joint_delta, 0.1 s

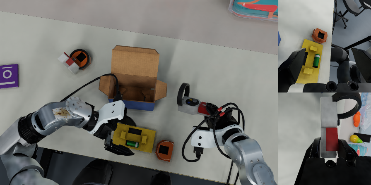R joints -32 -88 38 -21 5 -2 31, 311 -152 109, 57 46 -68, 67 22 71, 26. L joints -31 49 -15 -34 -62 70 -35, 189 17 100, -6 -86 -50, -87 -20 45, 80. Camera 115 -26 899, 24 7 -97, 28 -96 0

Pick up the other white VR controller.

R477476504470439460539488 L500500500500500500500501
